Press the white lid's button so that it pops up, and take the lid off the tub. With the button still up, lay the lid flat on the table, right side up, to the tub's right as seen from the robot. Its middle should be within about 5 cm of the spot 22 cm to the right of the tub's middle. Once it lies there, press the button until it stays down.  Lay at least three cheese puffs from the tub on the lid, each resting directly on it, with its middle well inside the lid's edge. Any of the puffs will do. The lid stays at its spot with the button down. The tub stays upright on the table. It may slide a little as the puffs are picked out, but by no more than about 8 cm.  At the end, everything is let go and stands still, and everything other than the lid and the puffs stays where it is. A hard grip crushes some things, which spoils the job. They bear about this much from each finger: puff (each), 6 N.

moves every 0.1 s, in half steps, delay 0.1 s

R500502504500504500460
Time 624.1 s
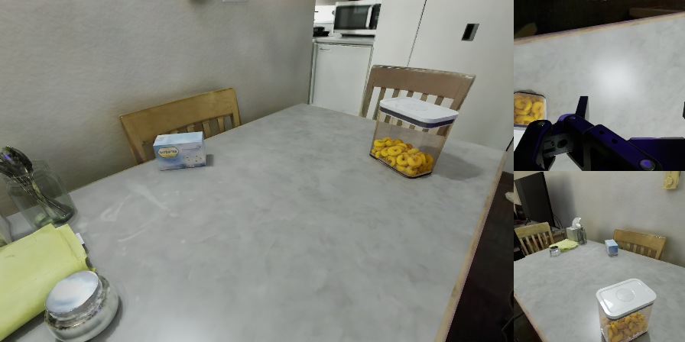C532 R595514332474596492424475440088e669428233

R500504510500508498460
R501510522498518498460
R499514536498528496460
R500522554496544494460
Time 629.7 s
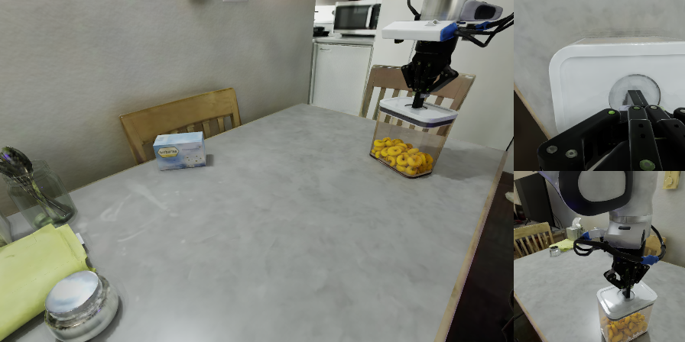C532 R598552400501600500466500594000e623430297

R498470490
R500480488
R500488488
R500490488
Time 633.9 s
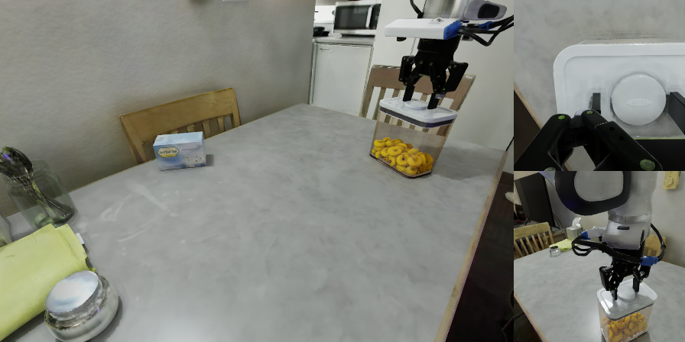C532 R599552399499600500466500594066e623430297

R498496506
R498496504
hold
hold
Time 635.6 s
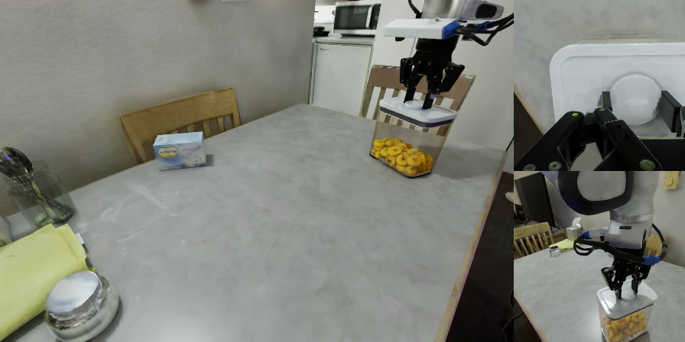C532 R598552400500600500466500594049e623430297

R500500500500500500491
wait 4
R500494500
R500488500
R500470500
R500452500
R502424502
R506402502
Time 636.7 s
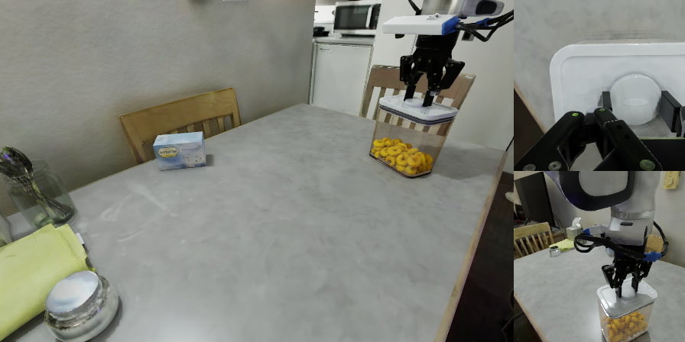C532 R598549400500600499466501594049e623430297

R537402522
R566412543
R603442572
R626470593
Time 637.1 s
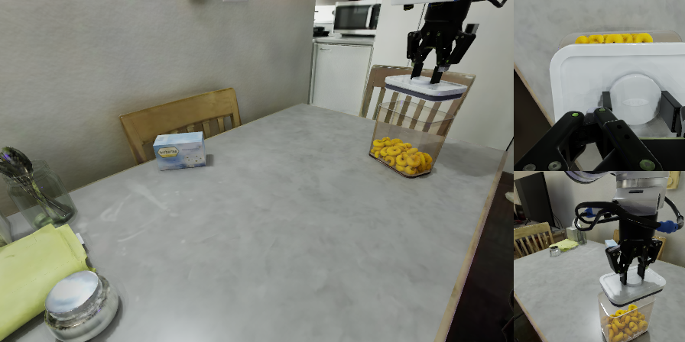C532 R602536404498600499467500594049e625429295

R637498606
R633518615
R610560606
R590594596
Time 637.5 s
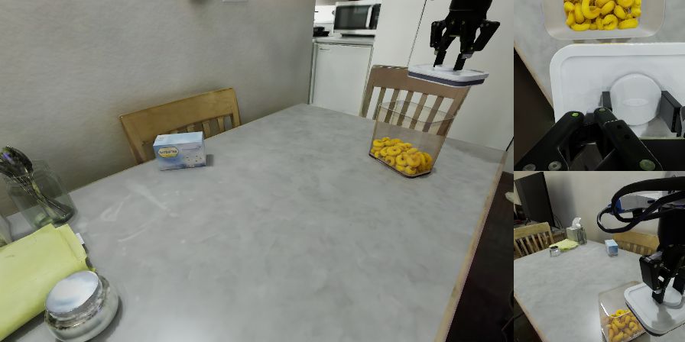C532 R622534417499600500467500594049e628432302

R557626572
R534644559
R522650547
R516646539
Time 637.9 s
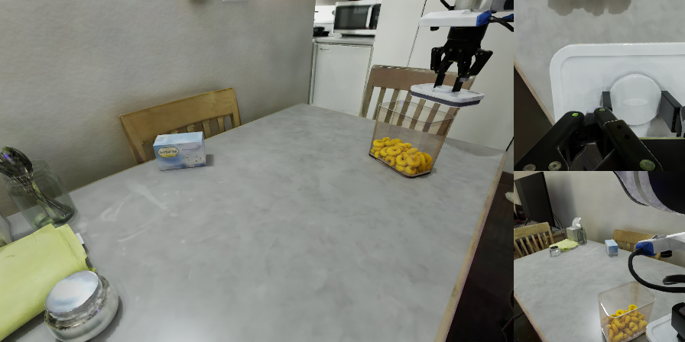C532 R632552425499600498467502594049e628442314

R515628535
R515614533506498500490
R513590531506498502490
R511574528506498502490
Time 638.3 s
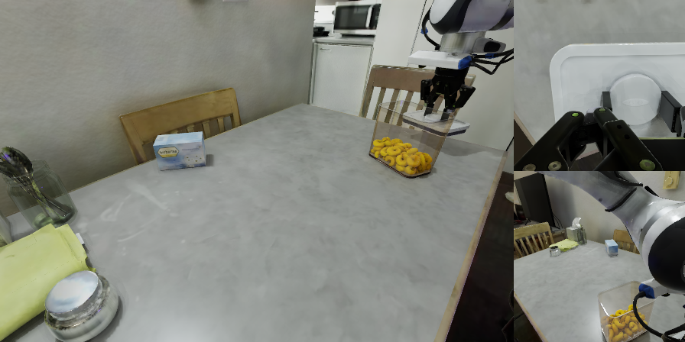C532 R633573427500600497467503594049e626452322

R507554524506498502490
R505540522506498502490
R503528518506498502490
R503520518
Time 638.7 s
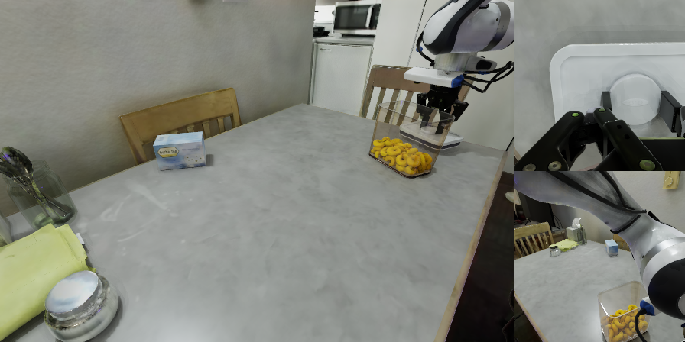C532 R634582428501600497466503594049e626458326

R503512516
R505506514
R505504514
R504504512
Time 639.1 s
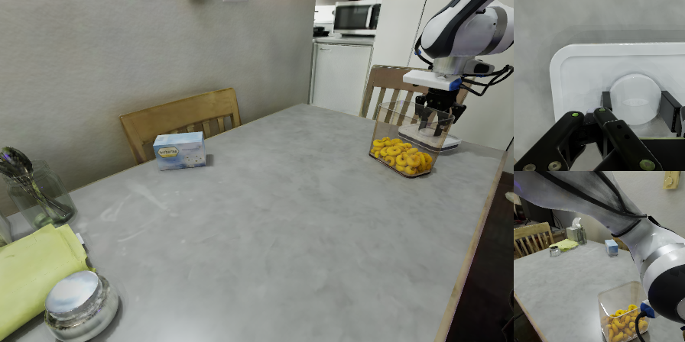C532 R634584429501600498466502594049e626459327

R504504512
R504504512
R504504510
R502504506
hold
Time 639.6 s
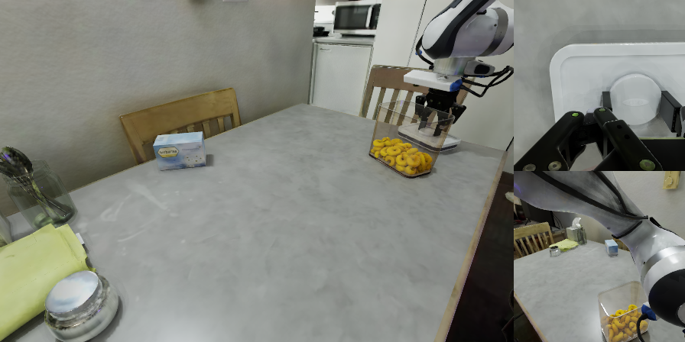C532 R635584430500600500466500594049e627459327

hold
hold
hold
R498502500500500500514
R498502500500500500511
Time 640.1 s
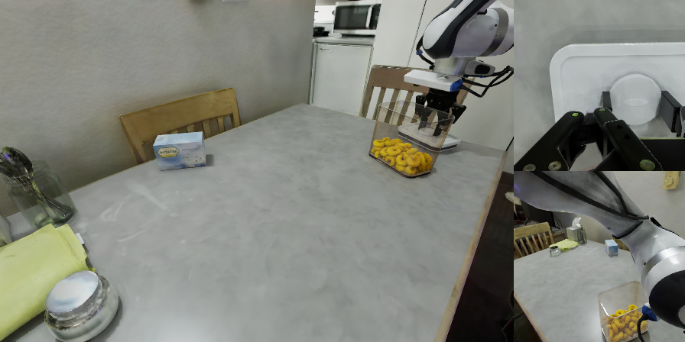C532 R635584430500600500466500594049e627459327

R498502500500500500511
hold
hold
hold
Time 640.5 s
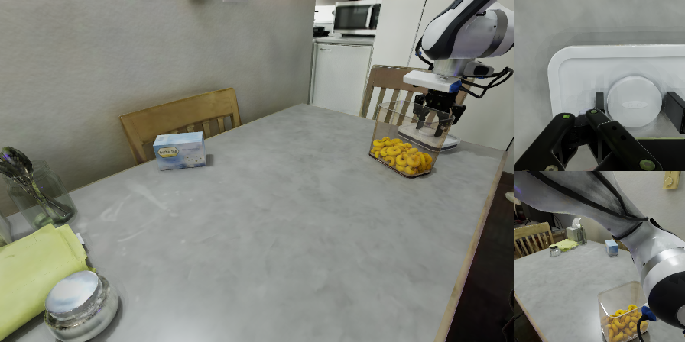C532 R634584431500600500466499594061e627459327

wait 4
R502498498
R502494498
R502490498
R502482496
R502472496
R502470494
R502470492
R502476488
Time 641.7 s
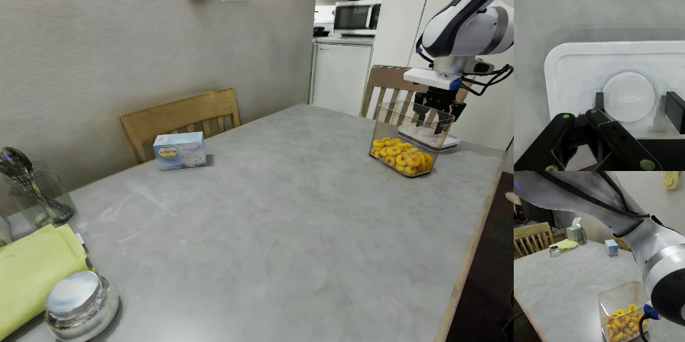C532 R634582432499600501466499594061e627459327

R502482488
R501486486
R501490486
R501490486
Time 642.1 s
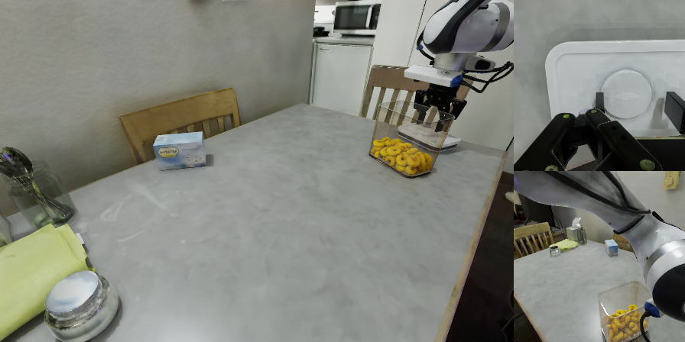C532 R634581432499600501466499594061e627458327

R502490488
R502492490
R500494492
R500498492
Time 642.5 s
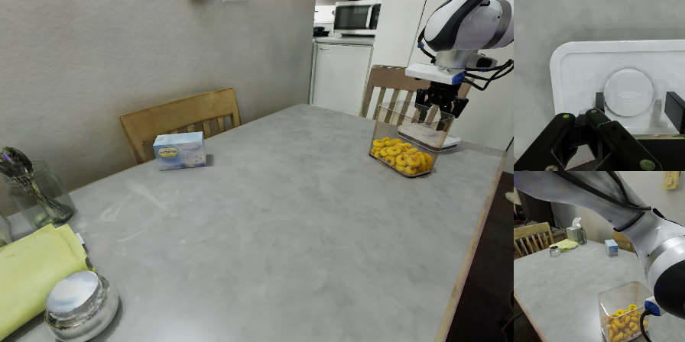C532 R635580431499600500466499594061e627458326

R500502492
R500502494
hold
hold
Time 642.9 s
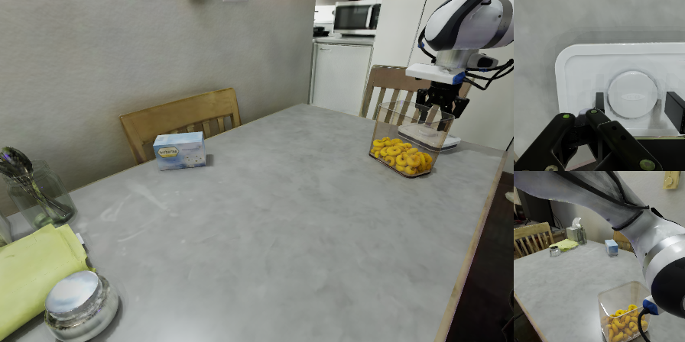C532 R634580430499600499466500594061e627457326

R502500504
R502500504
R502500504
R502500504
R502502504
R500502504
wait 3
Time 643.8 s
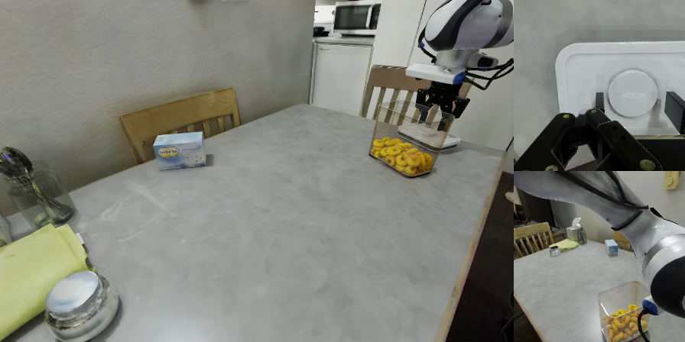C532 R635580430500600500466500594061e627457326

hold
R500504502500500500460
R500504502500500500460
R500506502500500500460
R500506502500500500460
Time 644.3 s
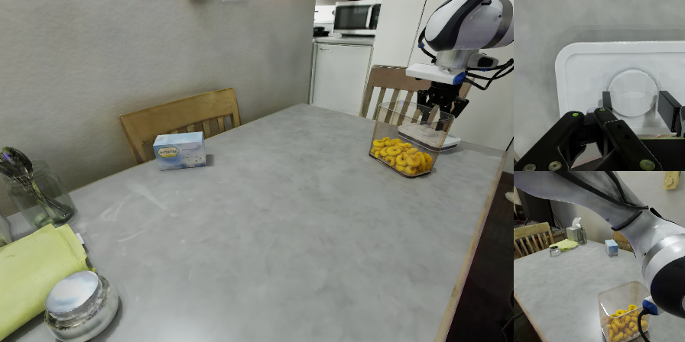C532 R635580430500600500466500594044e627457326

R500508502500500500460
R498508502500500500469
R498514504500500500478
R498518504500500500487
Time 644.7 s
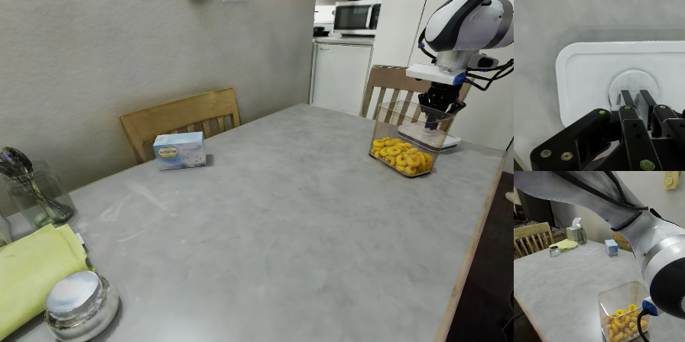C532 R635580430500600500466500594009e627457326

R498524504
R498530504
R496532504
R496534506
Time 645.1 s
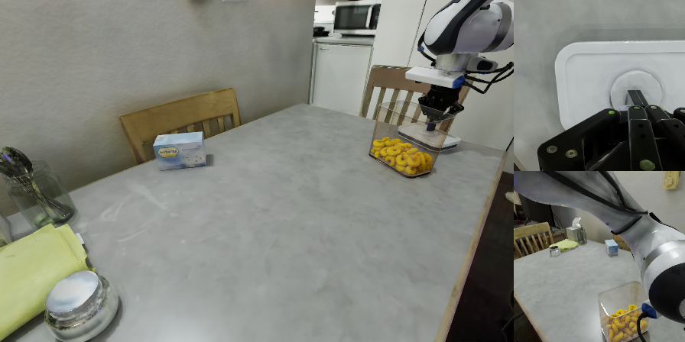C532 R635582430500600500466500594000e627458326

R496540504
R496548504
R496552504
R496556504
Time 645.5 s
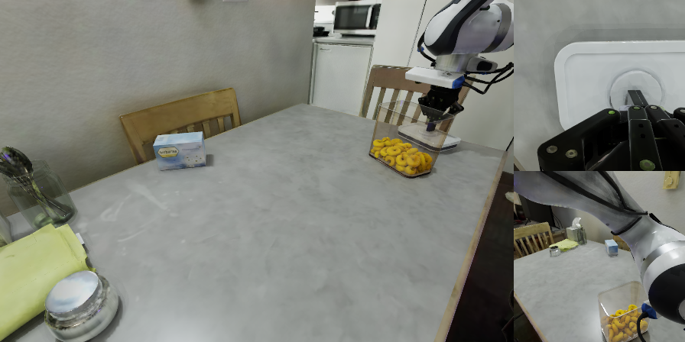C532 R635582430500600500465500594000e627458327

R496550504
R496544504
R496536504
R496528504
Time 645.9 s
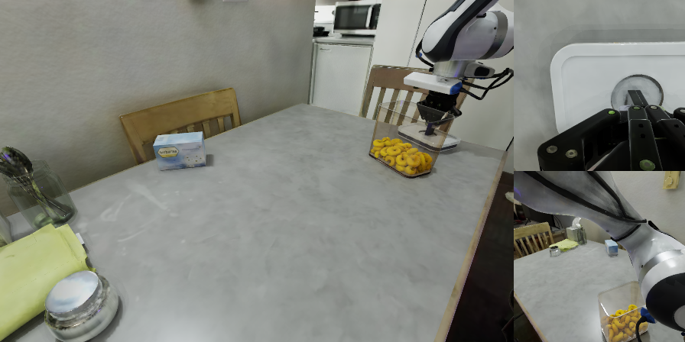C532 R635585430501600501465500594000e626459327

R496522504
R496518504
R496502504
R496486504
R496470504
R496456504
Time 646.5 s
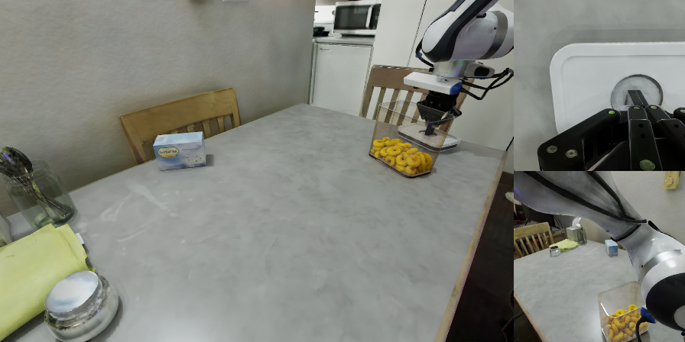C532 R635585430501600501465499594000e626459327

R496458500
R498464496
R498476494
R500484492
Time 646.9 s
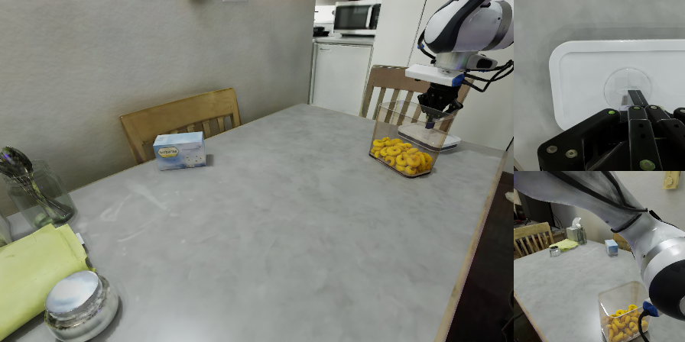C532 R635580431500600502465498594000e627457326

R500490492
R500494492
R500494492
R500494492
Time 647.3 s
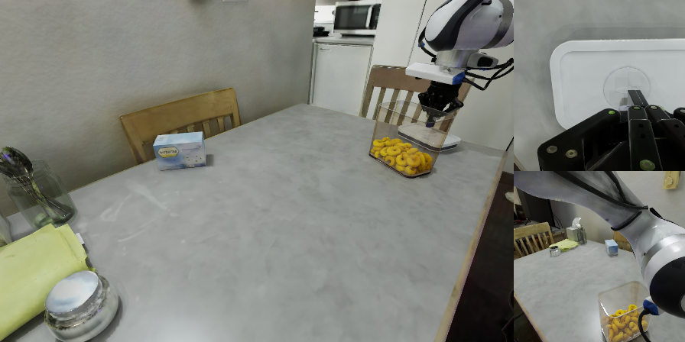C532 R635579431500600502465499594000e627456326

R500492494
R498492498
R498494502
R498498502
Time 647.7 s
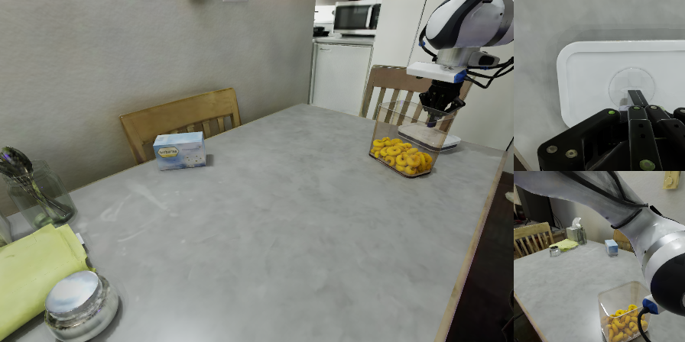C532 R635578430500600500466500594000e627456325

hold
R500502502
R500502502
R500502502
R500502502
R500502502
R500502504
R500502502
R500504502
R500504502
R500498502500500500540
R500492502500500500540
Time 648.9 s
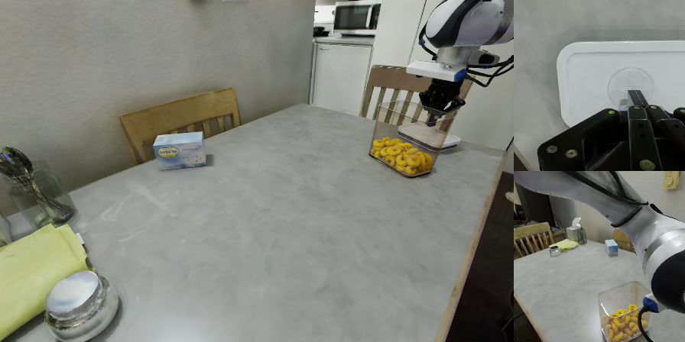C532 R635578430500600500465500594001e627456325

R500474502500500500540
R500456500500500500533
R494432492500500500525
R485410485500500500516
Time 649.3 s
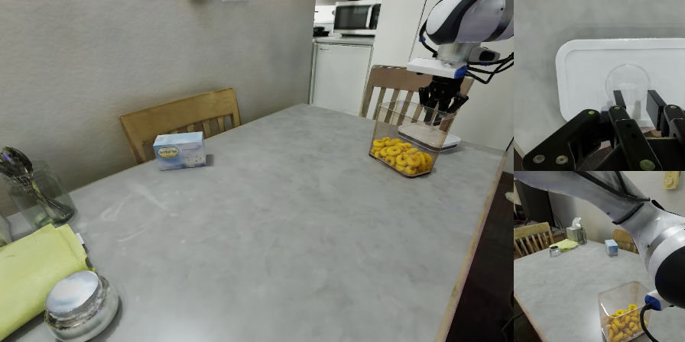C532 R635575431500600500465500594032e627455325

R469392465500500502508
R456380448
R433386419498500504500
R416394393
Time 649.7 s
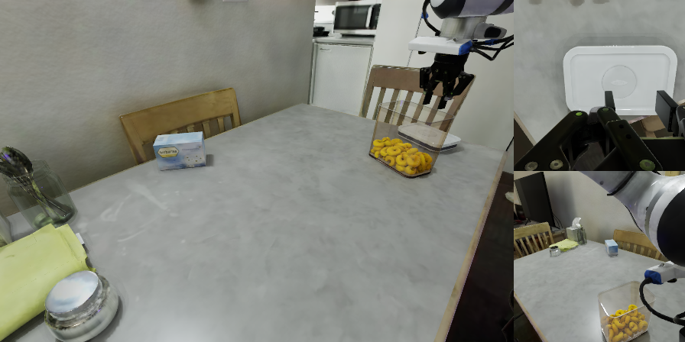C532 R630561430499600500465499594044e626448319

R405422378498500508500
R403446372498500508500
R413474377498500510500
R425492389500500508500
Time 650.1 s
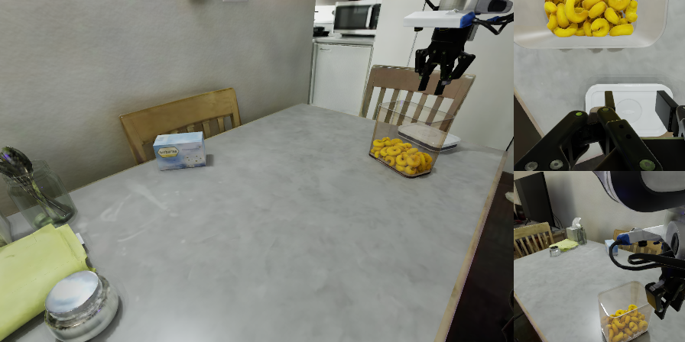C532 R615549417496600499465500594044e624437308

R440502410502500508500
R449506426504502508500
R464504443504502506500
R472500457504502506500
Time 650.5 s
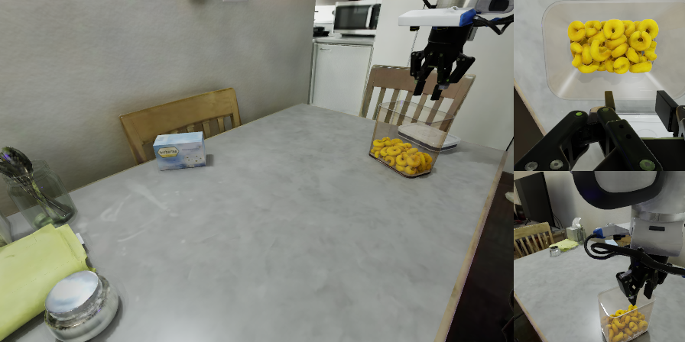C532 R606549405493600497464501593044e623432300

R483498471504502506500
R489496480506502506500
R491496486506502506500
R492496488506502504500
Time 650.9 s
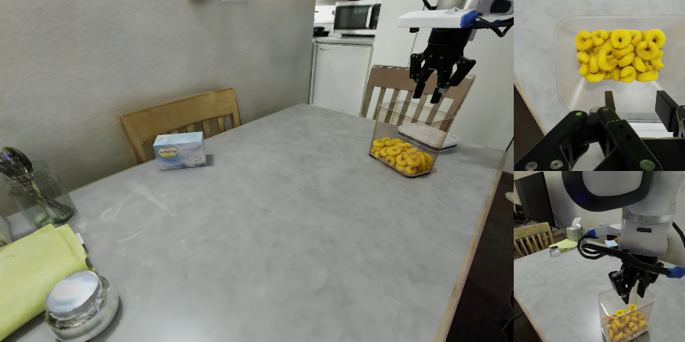C532 R604549402493600497464500593044e624431298

R490496490504502504500
R490496490504502504500
R492494490
R494496492
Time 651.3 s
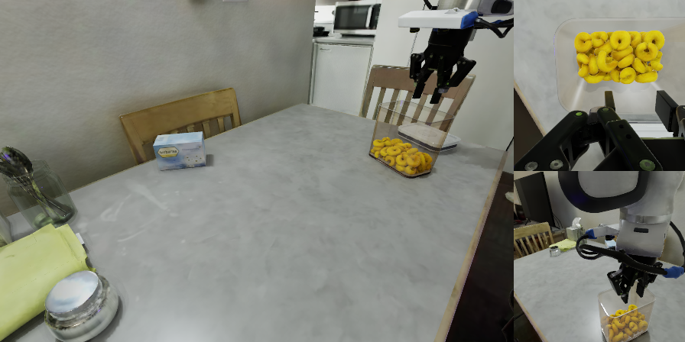C532 R604549402492600498464499593044e624430298

R498496494
hold
hold
R502502504
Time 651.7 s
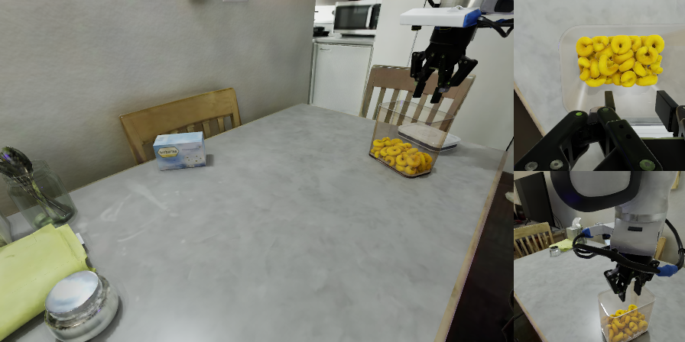C532 R603549401491600499465498594044e625429296

R502502504
R500502504
R500502504
R500502504
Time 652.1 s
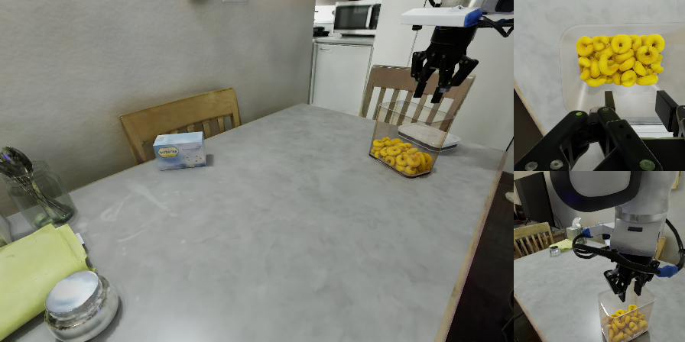C532 R603549401491600499465498594044e625429296

R500502504
R500502504
R496504504500500502494
R492504504498500506494
R484506505496498512500
R478510505493496518500
R466516505489494526500
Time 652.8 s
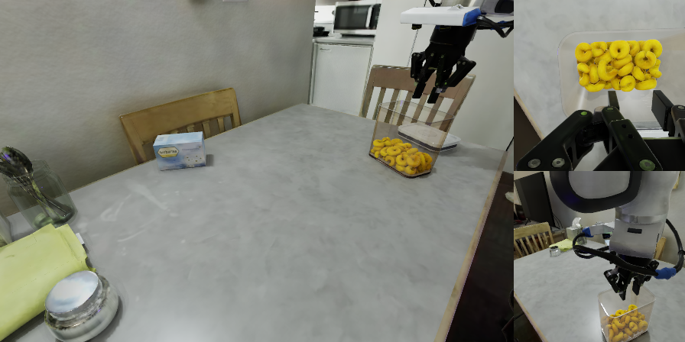C532 R601549400487599499467497594038e625429296

R458520504485492533500
R456544502485492533500
R458566500487492529500
R468590495491492518500
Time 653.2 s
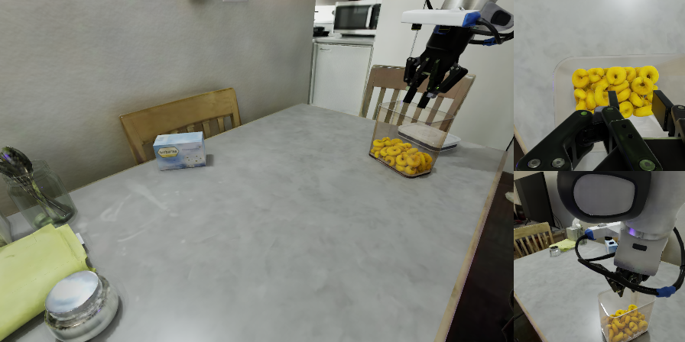C532 R595552400471595493467496594038e625432300

R476602491494492510500
R482598495498494504500
R486592497
R490574498
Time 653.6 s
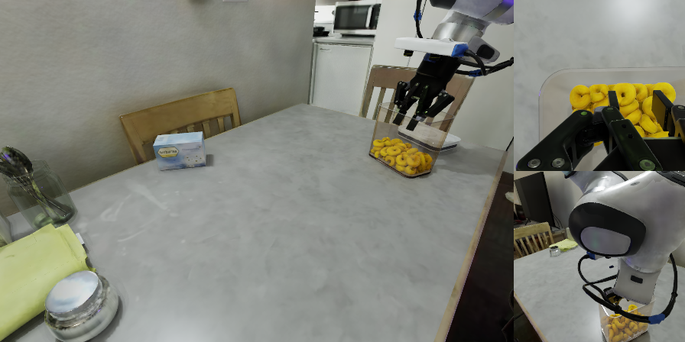C532 R592566397465593489466498594038e623437307

R494560498
R498542500
R500528500
R500516502
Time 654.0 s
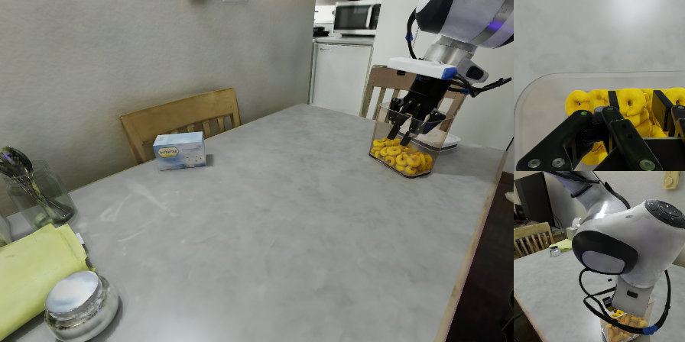C532 R590575396465593489466498594038e622440311

R500508504
R502506504
R502504504
R502504504
R502504502
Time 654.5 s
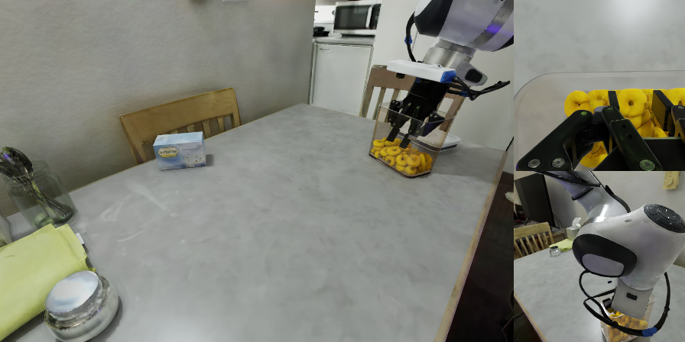C532 R590576396465593489466498594038e621441311

R500504502
R500504502
R500504502
hold
